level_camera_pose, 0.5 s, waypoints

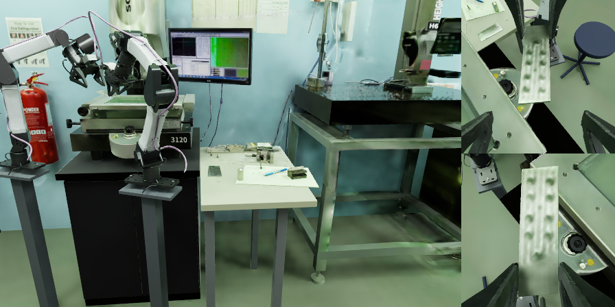R -452 173 1252, -49 81 32, 55 0 83, 33. L -554 148 1318, 60 69 -41, -55 -1 -83, 74. Camera 515, 0 32 95, 100 -1 0
R387543563451581532555500583033 L362537580560569459445499417074

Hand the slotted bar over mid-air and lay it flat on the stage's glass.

R387543563450580533555500583000 L365540579560569460445499417074
